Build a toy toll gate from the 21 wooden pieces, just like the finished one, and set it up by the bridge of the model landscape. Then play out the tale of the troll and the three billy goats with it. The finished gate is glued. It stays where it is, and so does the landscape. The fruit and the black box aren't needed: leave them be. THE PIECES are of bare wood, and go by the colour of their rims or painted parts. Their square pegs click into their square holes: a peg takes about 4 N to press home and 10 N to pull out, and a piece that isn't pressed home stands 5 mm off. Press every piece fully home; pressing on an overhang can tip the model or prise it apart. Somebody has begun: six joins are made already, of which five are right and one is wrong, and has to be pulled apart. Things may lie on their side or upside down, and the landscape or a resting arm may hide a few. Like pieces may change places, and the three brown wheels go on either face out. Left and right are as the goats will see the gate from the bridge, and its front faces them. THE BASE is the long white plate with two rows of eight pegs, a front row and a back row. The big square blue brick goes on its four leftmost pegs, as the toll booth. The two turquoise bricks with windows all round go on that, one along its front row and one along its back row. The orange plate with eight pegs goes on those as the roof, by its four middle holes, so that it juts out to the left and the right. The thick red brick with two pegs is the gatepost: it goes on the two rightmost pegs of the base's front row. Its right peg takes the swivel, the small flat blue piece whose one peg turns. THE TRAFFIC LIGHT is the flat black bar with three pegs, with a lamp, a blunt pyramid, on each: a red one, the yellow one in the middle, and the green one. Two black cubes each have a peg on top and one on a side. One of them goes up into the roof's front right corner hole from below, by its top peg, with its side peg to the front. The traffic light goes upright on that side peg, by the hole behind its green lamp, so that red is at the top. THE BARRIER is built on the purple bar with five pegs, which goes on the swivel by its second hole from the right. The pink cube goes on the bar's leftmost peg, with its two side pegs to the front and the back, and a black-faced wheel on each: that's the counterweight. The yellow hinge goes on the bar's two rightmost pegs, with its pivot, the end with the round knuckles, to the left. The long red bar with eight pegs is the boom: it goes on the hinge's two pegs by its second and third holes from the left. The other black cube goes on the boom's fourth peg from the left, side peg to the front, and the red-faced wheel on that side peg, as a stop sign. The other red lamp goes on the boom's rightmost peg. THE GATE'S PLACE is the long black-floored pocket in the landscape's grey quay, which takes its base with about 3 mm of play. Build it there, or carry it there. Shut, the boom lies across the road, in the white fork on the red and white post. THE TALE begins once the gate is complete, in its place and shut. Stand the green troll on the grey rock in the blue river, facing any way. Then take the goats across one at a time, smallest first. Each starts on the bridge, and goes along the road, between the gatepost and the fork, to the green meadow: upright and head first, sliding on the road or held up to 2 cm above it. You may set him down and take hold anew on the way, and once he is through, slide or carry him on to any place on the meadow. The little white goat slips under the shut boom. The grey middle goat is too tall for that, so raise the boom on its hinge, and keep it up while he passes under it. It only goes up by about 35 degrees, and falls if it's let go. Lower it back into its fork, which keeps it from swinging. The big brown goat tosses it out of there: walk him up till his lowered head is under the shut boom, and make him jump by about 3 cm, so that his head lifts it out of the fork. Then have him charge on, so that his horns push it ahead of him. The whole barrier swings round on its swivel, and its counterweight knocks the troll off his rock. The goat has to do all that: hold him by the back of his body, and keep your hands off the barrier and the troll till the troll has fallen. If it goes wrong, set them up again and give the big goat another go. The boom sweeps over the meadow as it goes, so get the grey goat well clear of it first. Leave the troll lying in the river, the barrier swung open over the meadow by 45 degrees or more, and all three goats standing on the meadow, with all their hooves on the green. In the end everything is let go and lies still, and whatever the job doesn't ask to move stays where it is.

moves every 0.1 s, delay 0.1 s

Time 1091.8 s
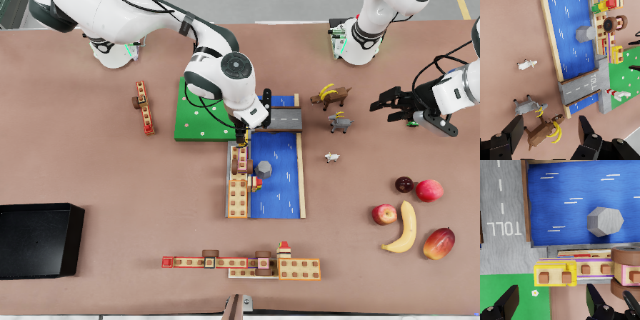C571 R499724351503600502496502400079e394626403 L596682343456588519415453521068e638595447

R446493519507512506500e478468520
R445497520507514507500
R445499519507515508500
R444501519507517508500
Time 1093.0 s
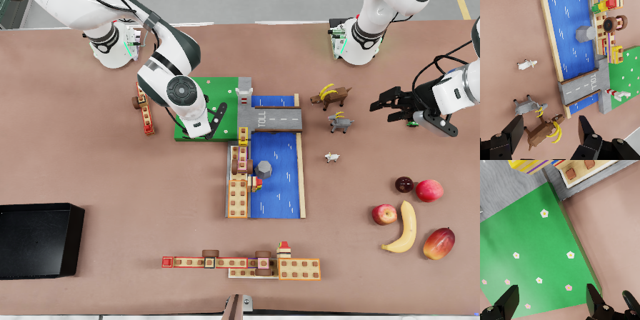C571 R461730364495596528455523414079e378612410 L596682343456588519415453521068e638595447

R457499516506516511500
R456498518507517512500
R462497517506515511500
R460497516507516511500
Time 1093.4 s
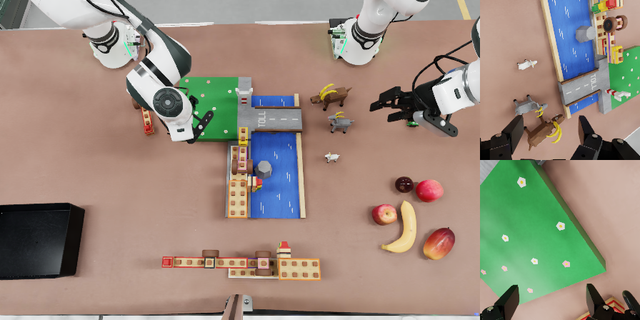C571 R449733368491593537441525423079e377610412 L596682343456588519415453521068e638595447

R457498517507516512500
R462497515506515511500
R460498516506515512500
R458498518507516513500
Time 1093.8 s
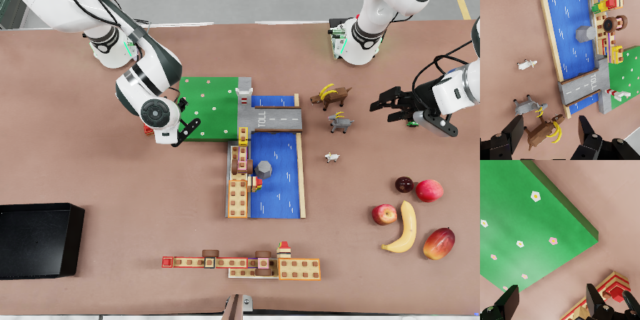C571 R437735371489589545429524434079e374609412 L596682343456588519415453521068e638595447

R462497517506514512500
R460498517506514512500e500492512
R459498518506514513500
R461497518506514513500
